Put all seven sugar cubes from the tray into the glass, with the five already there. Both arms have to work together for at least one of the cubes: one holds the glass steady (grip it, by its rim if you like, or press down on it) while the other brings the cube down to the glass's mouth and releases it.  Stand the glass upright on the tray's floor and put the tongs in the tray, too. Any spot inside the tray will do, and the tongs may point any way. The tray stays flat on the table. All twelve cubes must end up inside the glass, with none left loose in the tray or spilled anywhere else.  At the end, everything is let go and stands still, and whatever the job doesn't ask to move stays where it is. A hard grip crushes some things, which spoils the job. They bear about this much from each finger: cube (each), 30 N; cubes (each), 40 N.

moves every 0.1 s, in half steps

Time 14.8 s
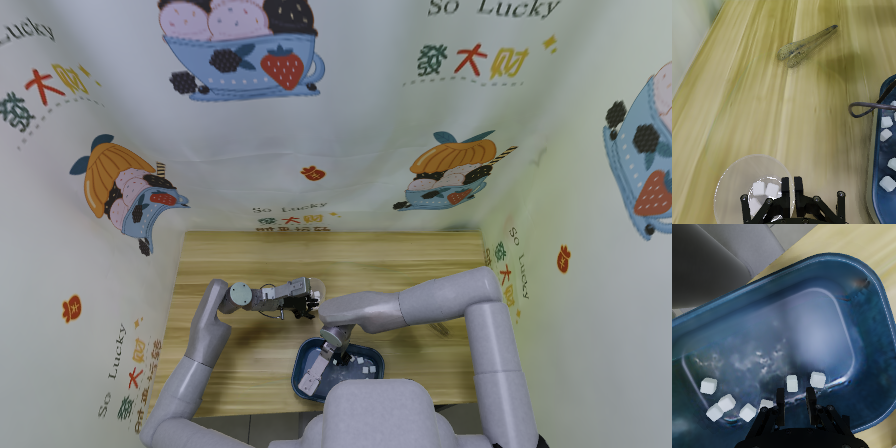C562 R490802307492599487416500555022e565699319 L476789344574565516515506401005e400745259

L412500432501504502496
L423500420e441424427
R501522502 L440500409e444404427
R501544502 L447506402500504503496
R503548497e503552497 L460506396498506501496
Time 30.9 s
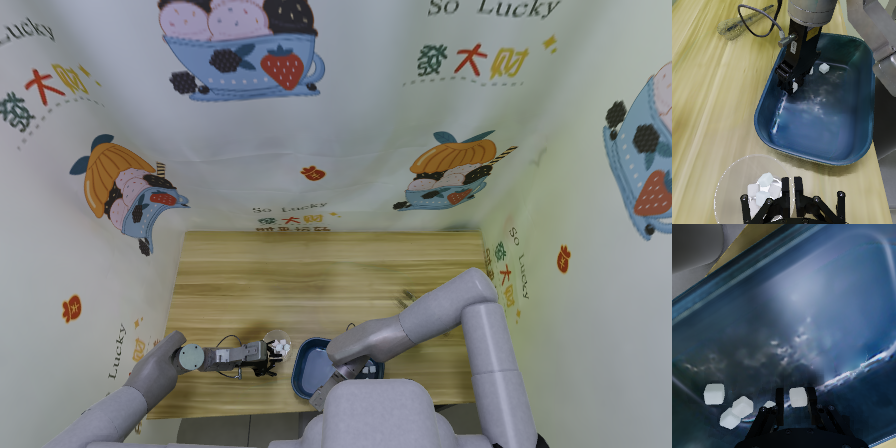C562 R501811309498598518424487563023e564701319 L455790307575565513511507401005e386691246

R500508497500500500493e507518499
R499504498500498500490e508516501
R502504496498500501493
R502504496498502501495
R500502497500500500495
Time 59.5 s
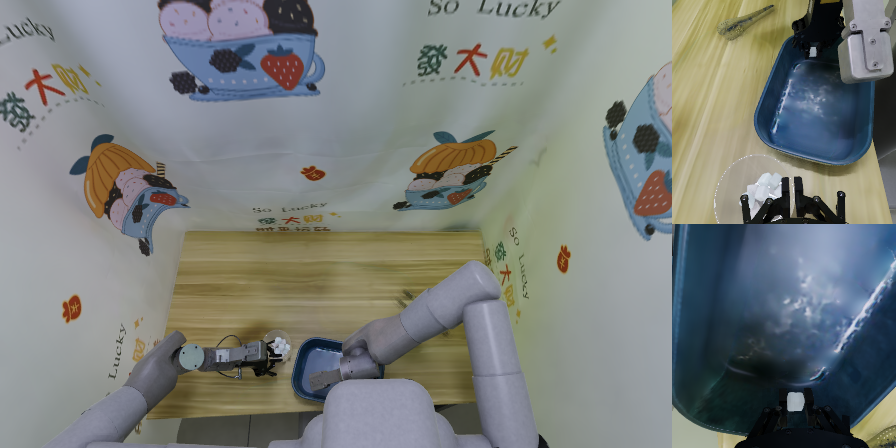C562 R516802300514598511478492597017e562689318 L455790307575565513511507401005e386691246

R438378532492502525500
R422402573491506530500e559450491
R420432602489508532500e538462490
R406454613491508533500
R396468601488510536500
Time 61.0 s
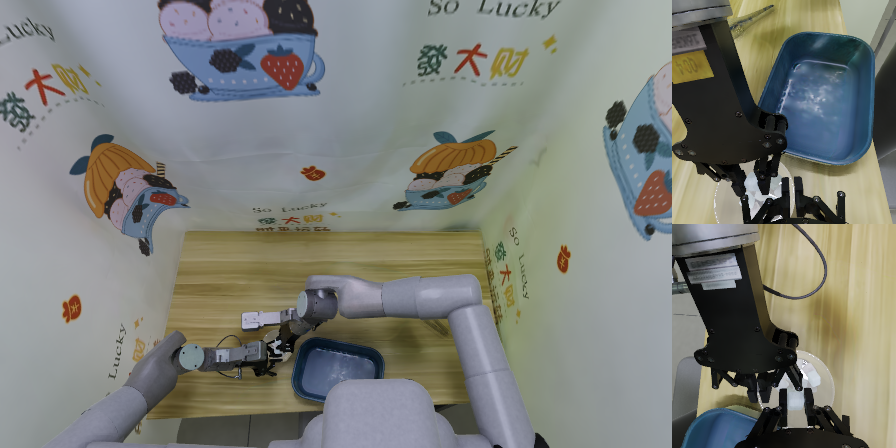C562 R453789316454588487488509599017e557704318 L455790307575565513511507401005e386691246

Re503516500
hold
R501498504
R501498504
R501498504
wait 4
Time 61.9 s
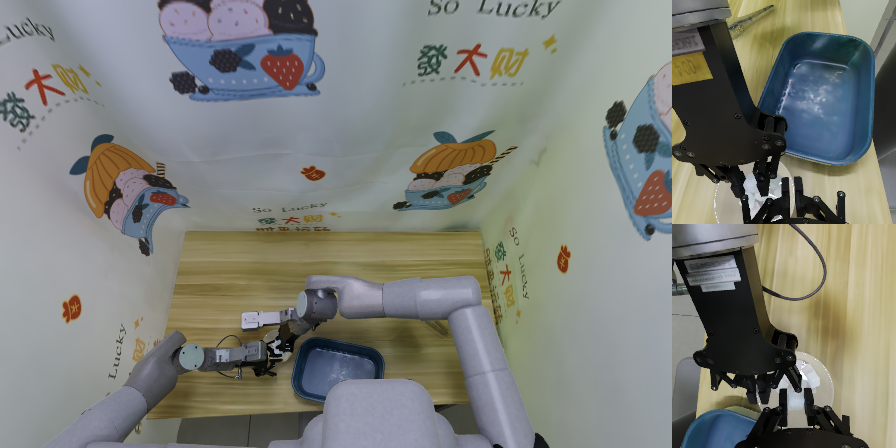C562 R452788316454588487488509599017e557706318 L455790307575565513511507401005e386691246

R500500500500500500514
R500500500500500500506
hold
hold
hold
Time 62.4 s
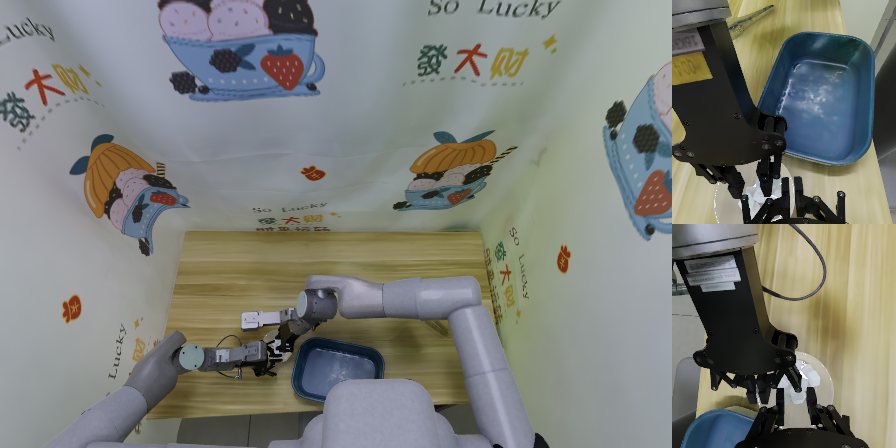C562 R452788316454588487488509599023e558705318 L455790307575565513511507401005e386691246

hold
hold
R507476502
R514452504
R555460515
R594482525
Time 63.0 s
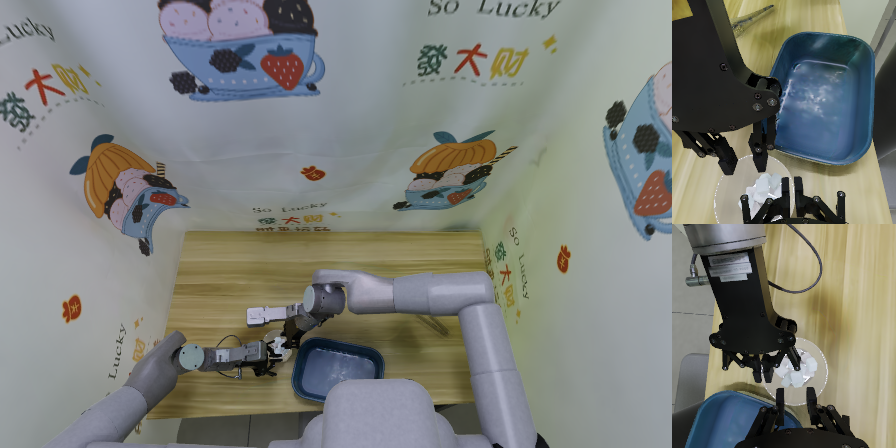C562 R457782317454588486487509599023e562702319 L455790307575565513511507401005e386691246

R628500535499510493529e617500501
R641506535498520488529e622506492
R643510529494528487518 L500466500
R645514527492534483500 L500432500
R643514529492536481500 L507414499
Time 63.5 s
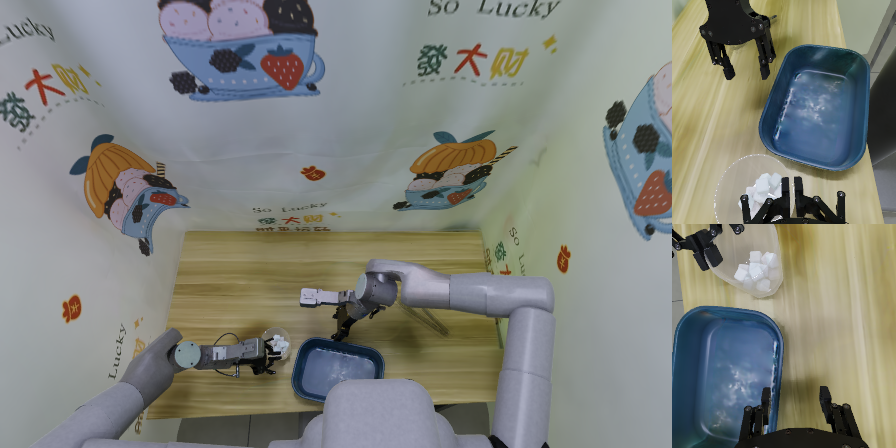C562 R495784327463593493511512599051e593700315 L455782307575565513512507401005e388683247

R645514527492536481500 L515412493
R645514527493536482500 L552444482501514502496e502492468
R646514529493536482500e574470458 L584478474501522502496e476554473
R643516529494536479500e564464459 L610486474502524496496
R644512536497534480500 L608492472503524497496
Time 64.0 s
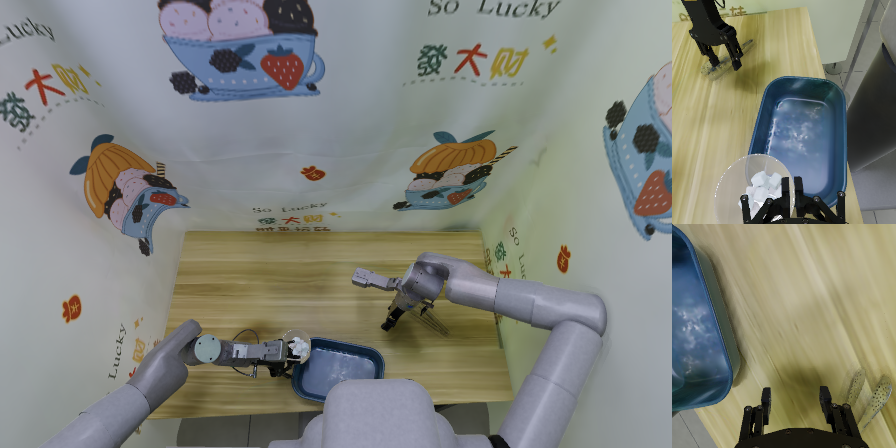C562 R532788334479598496543513589051e612696306 L472773302574567503498507400005e388687243

R640518531495534481500 L581524476500518497496
R639526530495536481500 L557548482501510494496e496742450
R608526523495530484500 L532562495498500491496
R582524516496524488500e510478490 L522562505500496490496
R539514507498512494500e496468501 L505554506
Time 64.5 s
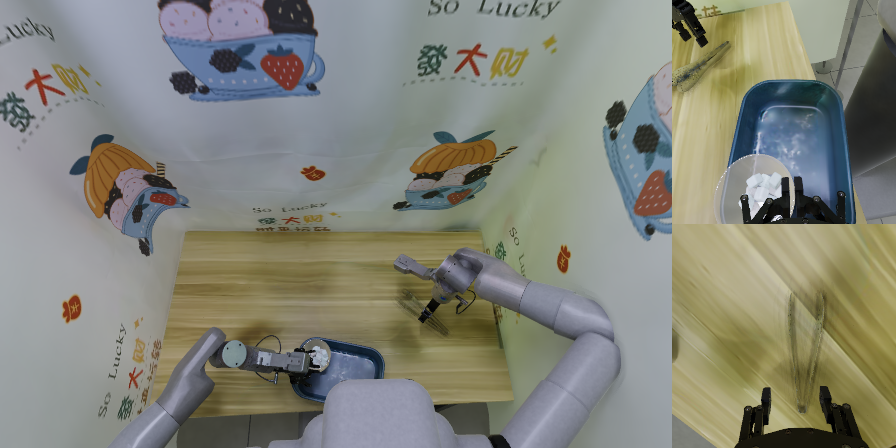C562 R559794339491600495566509575051e620694299 L481787298575566498491507401005e387724237

R515500506 L504538499
R497496503 L503524500
R497500500 L501518502
Re488474507 L501510502
Re488474507 L500506500
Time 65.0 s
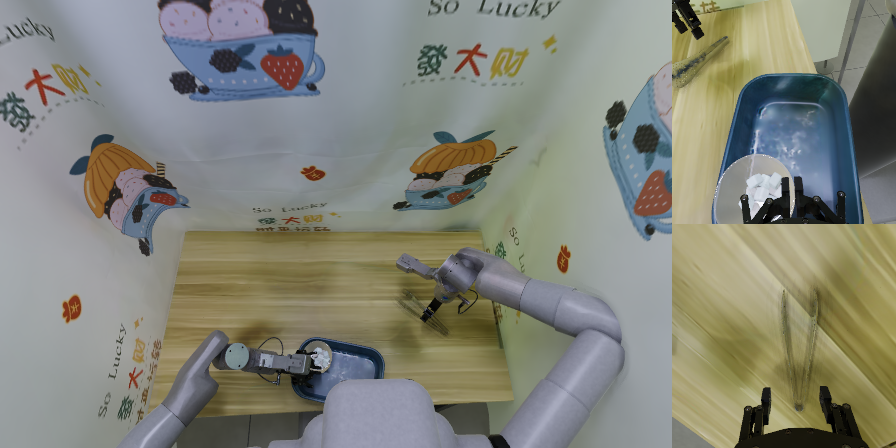C562 R560794340492600496566509574051e619690300 L482791299576565498491508401005e388729237

R501496504 L499506498
L499506498
R502504496 L497506500
L497506500
L497506500
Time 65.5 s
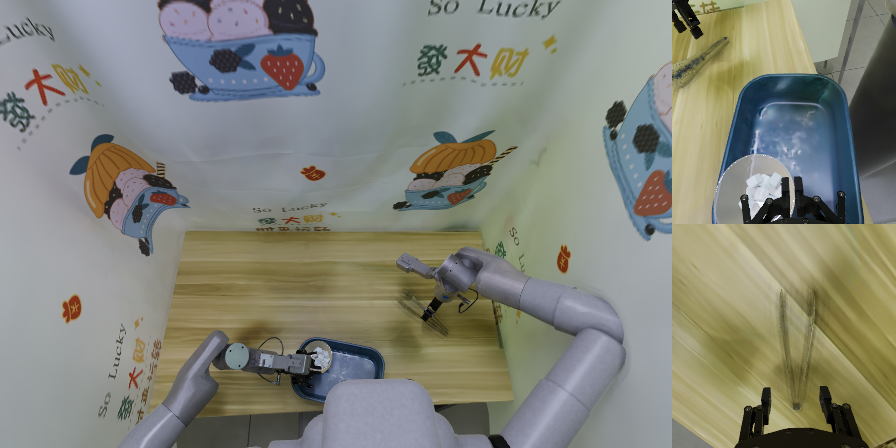C562 R560794340492600496566508574051e618689300 L482791299576565498491508401005e389729237

L497504500
L497506500
L497506500
L497504500
R489532509 L497502500498500501516
R479562519500502500500 L497500500498500501516
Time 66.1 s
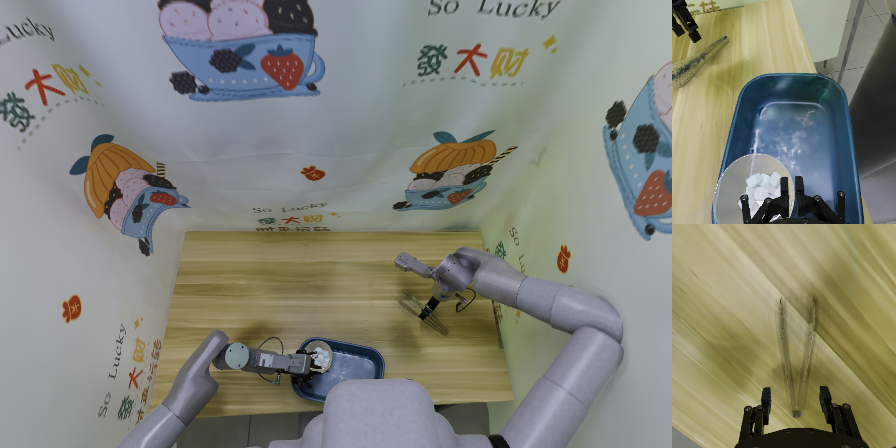C562 R558797342491600497566508574051e617690302 L481792299576565498491507401011e388728237

R488576510 L499478498498500501512
R496574501 L500456500
R502558496 L494448502
R503542495 L488450504501498502500
R503522497498500501460 L460466524501490502500
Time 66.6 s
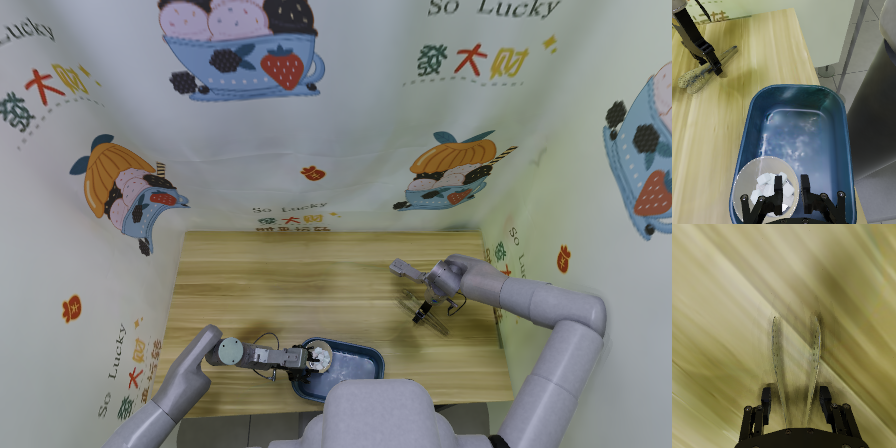C562 R557811343491600496567509574045e612696306 L479781301576565500494508401018e386720237

R502510499500500500460 L436484538498486501500
R497464497499498498468e502474496 L415496550497482503500e503502472
R491424492499496498487e508452488 L413494554498478501500e509540460
R464394480503482500491 L414490562500474500500
R444388463504470502491 L414488559500476500500
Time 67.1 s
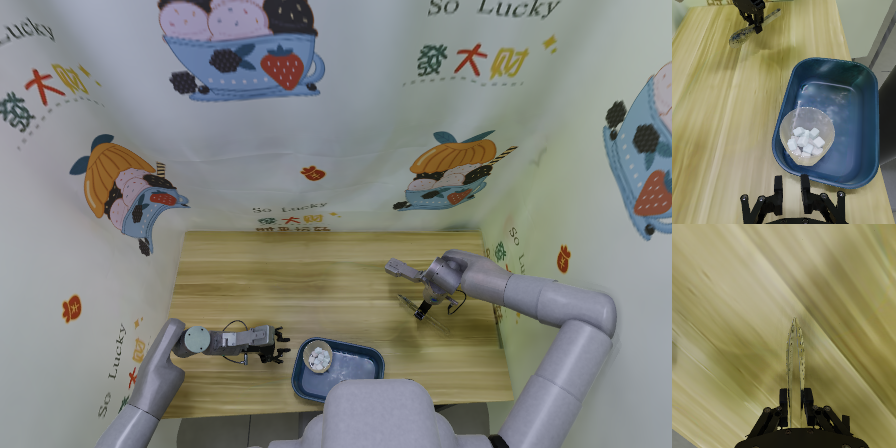C562 R552796338492600494560509579016e611689305 L459778314574566512510507401018e386718233

R417412438503464503491 L431490548500482500500
R406440424503464500490e450440517 L448492537500486500500
R399472409502464499490e424446530 L475494520500494500500
R400490411503464497490 L493494508
R399498406502464499490
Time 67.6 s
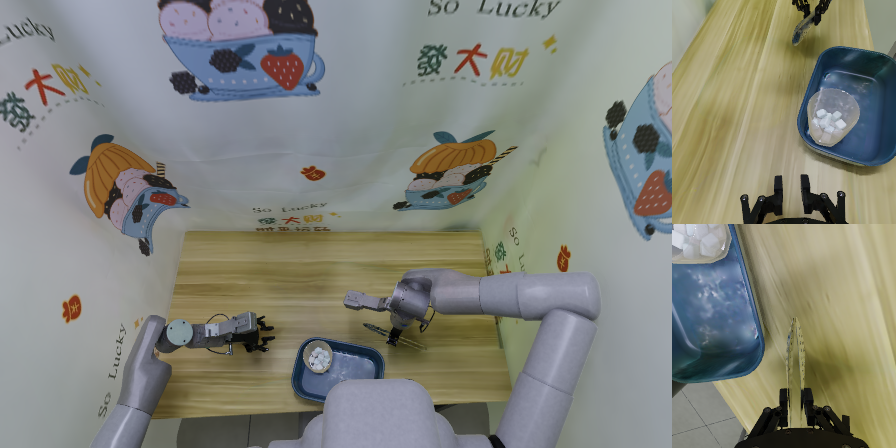C562 R531786320493600493537509592016e600678309 L450777320573566518518507402018e386718233

R396498402500464500490 Le497484503
R396500402500464500490e376480525 Le497482503
R396500402500462500490e369486518
R400504411502462499490
R402508417502466499490
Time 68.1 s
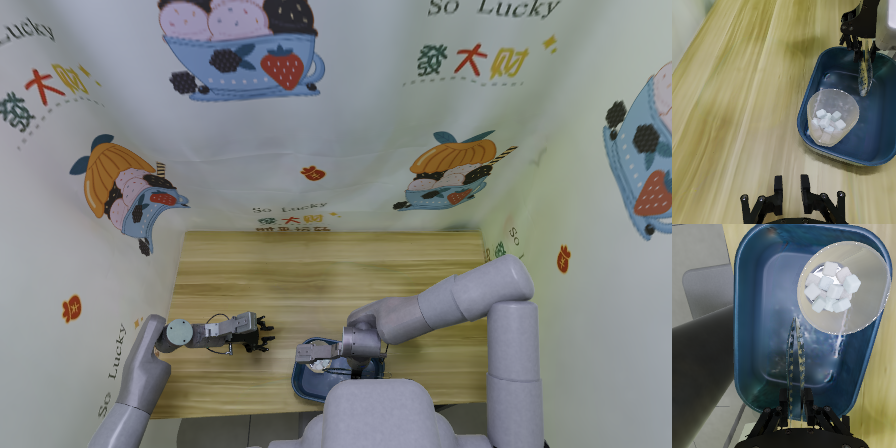C562 R502786294496600492504509600016e569677315 L450777320573566518518507402018e386717233

R428542458500480500490
R453572496500492500490e454584516
R479586509e482598519
R489588496
R498572494
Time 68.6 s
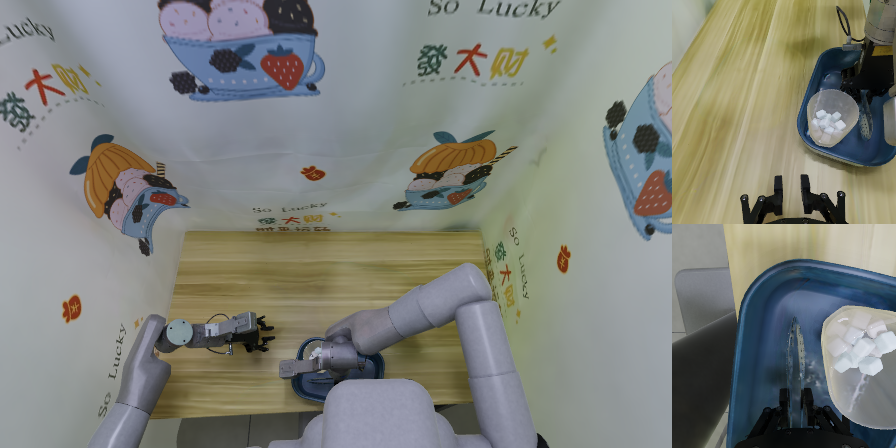C562 R493803293497600492498508600016e558693318 L450777320573566518518507402018e386716233

R499558493 Le497486503
R499540496e508556504 Le497486503
R500528497e515552503 L499504498
R499514496
R500506500
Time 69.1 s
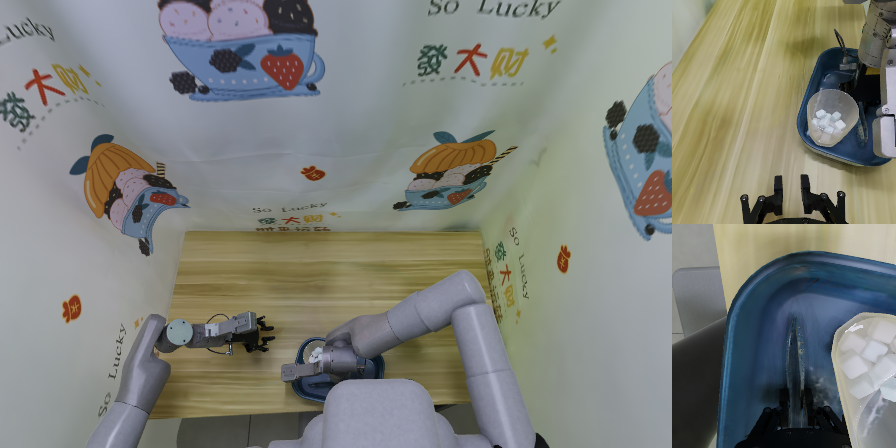C562 R493811292497600491498509600016e558702318 L450777320573566518518507402018e385715234

hold
hold
hold
hold
hold
hold
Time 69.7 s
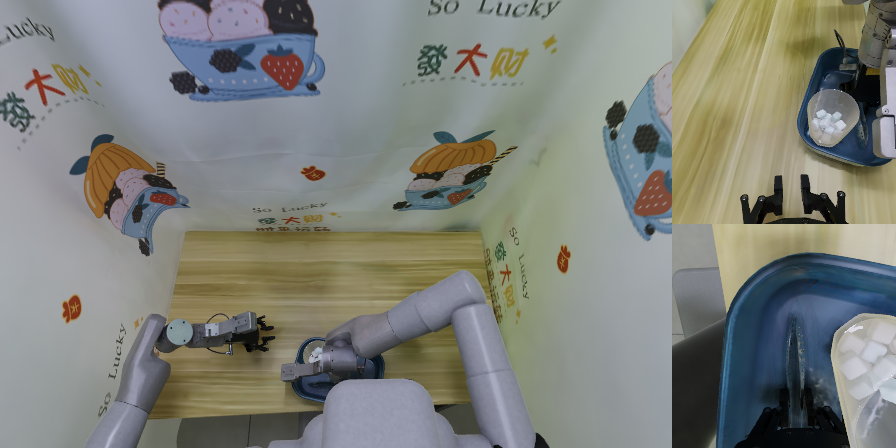C562 R493811292497600491498509600016e558703318 L450777320573566518518507402018e385714234

R501500502500502500526
R501500502500500500526
R500500497500500500520
hold
hold
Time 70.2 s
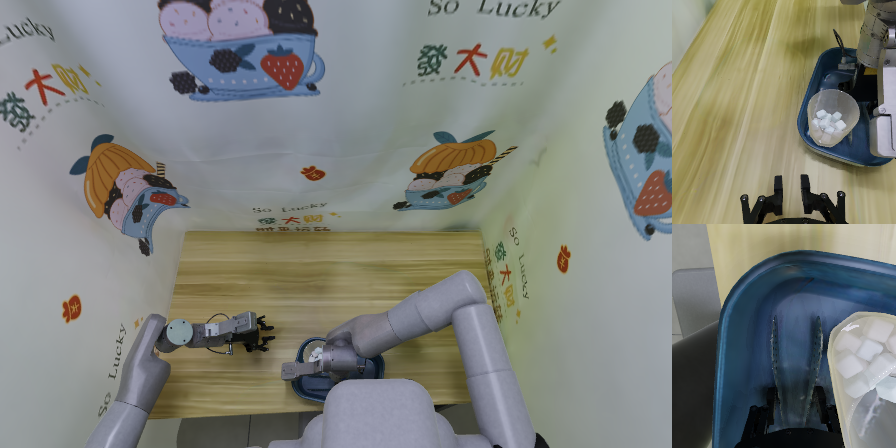C562 R493811293497600492499508600041e558702318 L450777320573566518518507402018e385714234

hold
hold
R500470497
R503440500
R508418509
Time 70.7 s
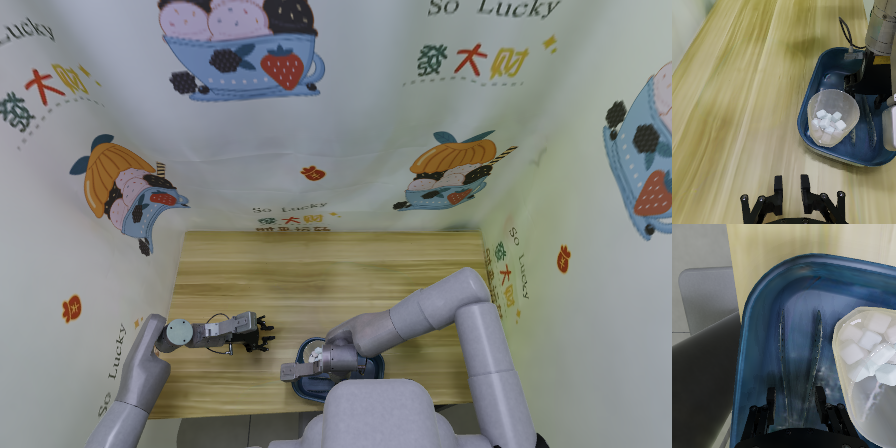C562 R494803291497599490498510600041e560698319 L450777320573566518518507402018e385714234

R514412514
R529410520
R543410525
R542428520
R533446519
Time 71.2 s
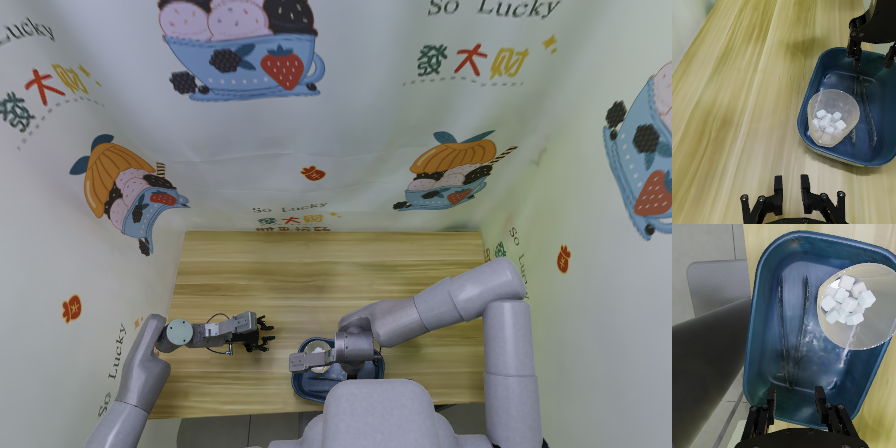C562 R502784293497600491498509600041e571683317 L450777320573566518518507402018e385714234

R517470512e517456486
R505488509e500468490
R502496509
hold
hold
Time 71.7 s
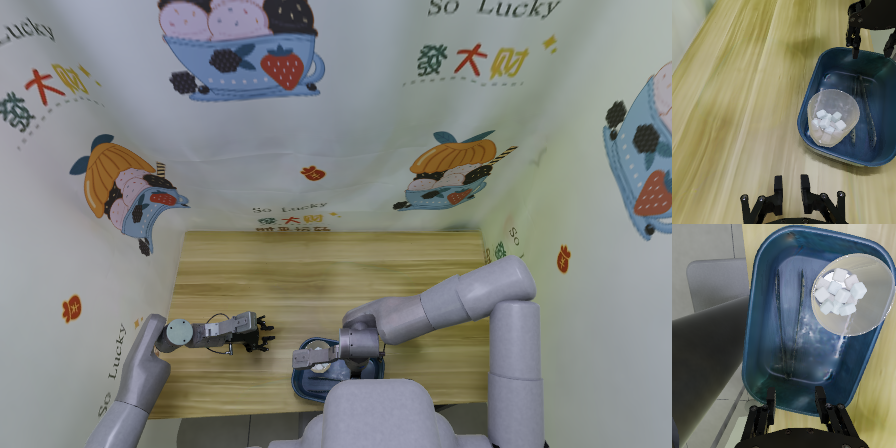C562 R503781294496600491499509600041e573678316 L450777320573566518518507402018e385714234

hold
hold
hold
hold
hold
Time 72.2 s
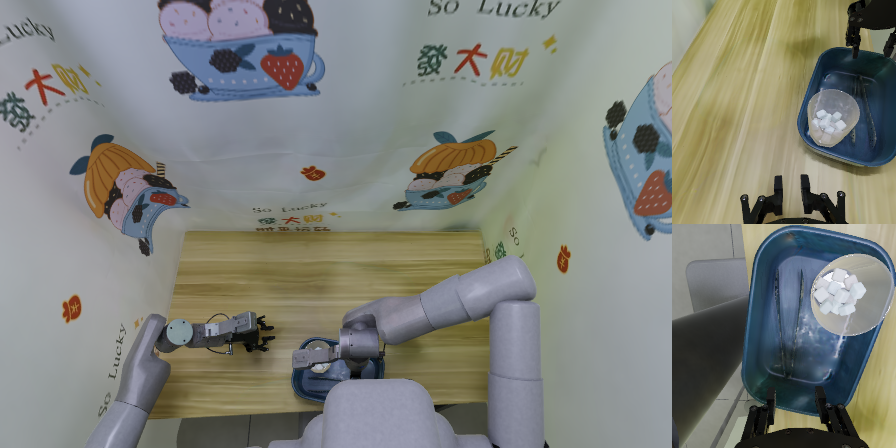C562 R503781294497600492498508600041e573678316 L450777320573566518518507402018e385714234

hold
hold
hold
hold
hold
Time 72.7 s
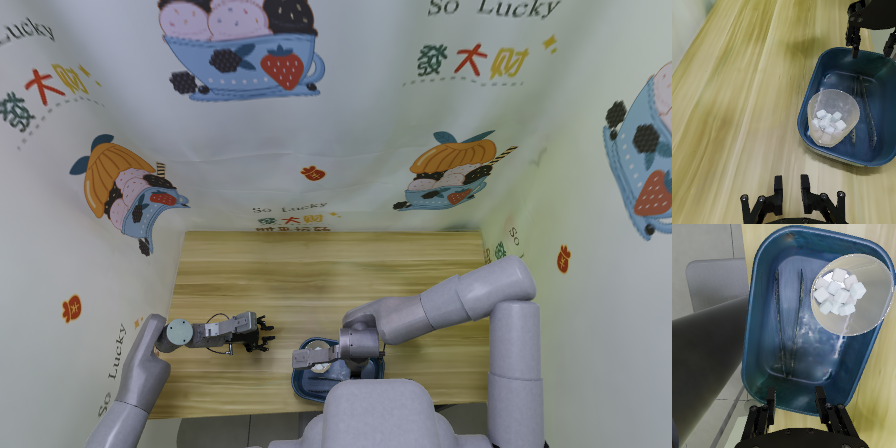C562 R503781294497600492498508600041e573678316 L450777321573566518518507402018e385714234

done
